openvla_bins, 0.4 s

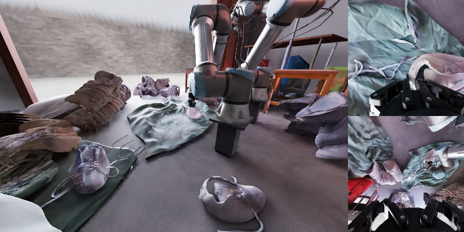R 406 -632 1100, -36 71 60, -67 25 -70, 87. L 162 -62 1159, -3 93 35, 24 35 -91, 18. Camera 449, -1 -93 -38

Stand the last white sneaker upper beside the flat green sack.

128 128 128 128 128 128 254 123 74 95 158 130 132 1
